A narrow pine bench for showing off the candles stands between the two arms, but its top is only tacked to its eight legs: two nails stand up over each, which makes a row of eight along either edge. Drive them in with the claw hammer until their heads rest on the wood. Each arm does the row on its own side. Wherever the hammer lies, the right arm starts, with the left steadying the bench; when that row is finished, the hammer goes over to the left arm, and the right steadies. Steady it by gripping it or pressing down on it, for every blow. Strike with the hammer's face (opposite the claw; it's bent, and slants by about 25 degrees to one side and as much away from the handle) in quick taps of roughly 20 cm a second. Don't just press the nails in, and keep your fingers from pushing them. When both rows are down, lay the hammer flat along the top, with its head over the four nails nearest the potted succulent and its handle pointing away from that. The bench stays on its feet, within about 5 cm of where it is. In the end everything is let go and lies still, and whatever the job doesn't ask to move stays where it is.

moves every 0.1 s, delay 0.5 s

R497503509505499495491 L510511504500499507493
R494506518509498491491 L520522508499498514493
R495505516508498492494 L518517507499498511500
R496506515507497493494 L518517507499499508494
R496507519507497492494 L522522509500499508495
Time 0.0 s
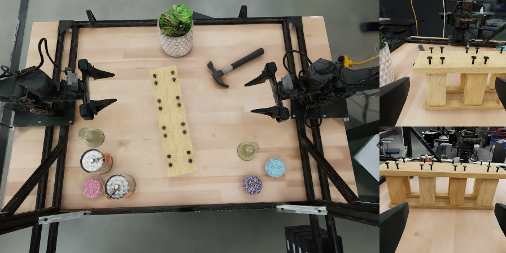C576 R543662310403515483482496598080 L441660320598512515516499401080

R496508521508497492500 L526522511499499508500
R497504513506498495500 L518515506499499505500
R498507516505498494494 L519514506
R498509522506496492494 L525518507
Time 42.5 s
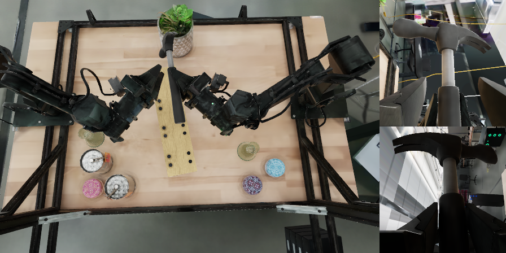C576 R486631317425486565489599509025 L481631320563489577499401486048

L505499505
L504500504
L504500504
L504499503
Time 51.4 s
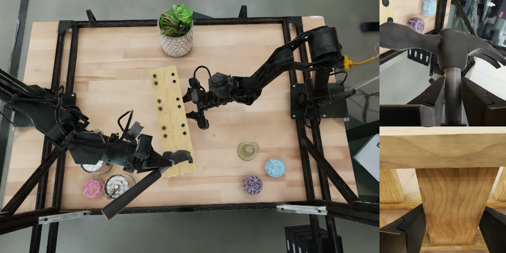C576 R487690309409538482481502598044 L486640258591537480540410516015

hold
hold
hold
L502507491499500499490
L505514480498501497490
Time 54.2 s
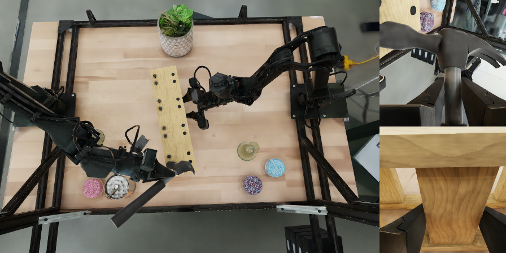C576 R487690309409537482481501598044 L487649252592534478537409517015

L505472494
L503489497
L497518504
L494535507
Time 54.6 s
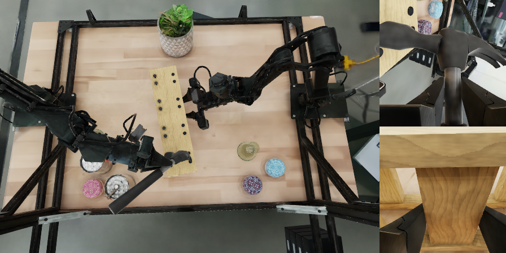C576 R487690309409537482481501598044 L486651259592532479536409518015

L500503500
L506472494
L503489497
L497518504
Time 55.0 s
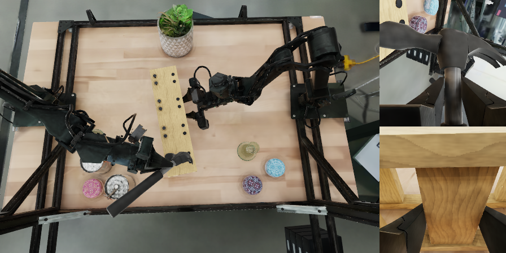C576 R487690309409537482481501598044 L486649259592532478536409518015

L495535507
L500501500
L505467494
L505459494
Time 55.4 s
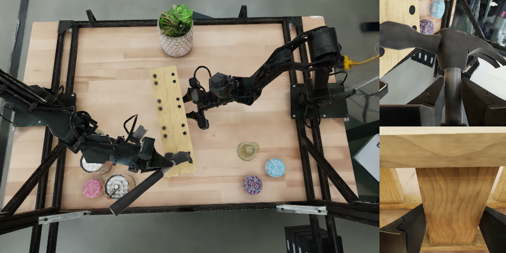C576 R487690309409537482481501598044 L486650259592533478537409517015

L502462498
L500481500
L500495500
hold
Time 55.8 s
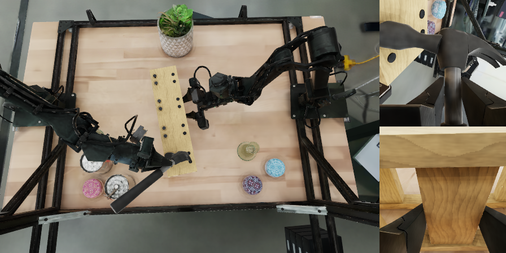C576 R487690309409537482481501598044 L486653259592533478537409517015

hold
hold
hold
hold
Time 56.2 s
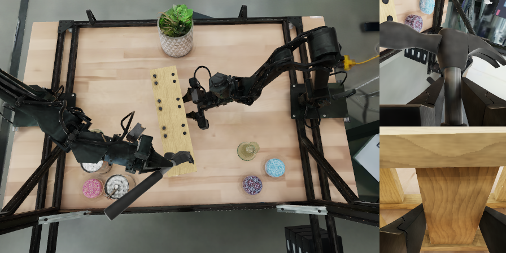C576 R487690309409537482481501598044 L487641258592533478537409517015

hold
L499503514499498499490
L497507529498495499490
L497505526498495499490
L497504522498496499490
L496505524498496499490
L497505523499496499490
L498502516499497499490
L497515510
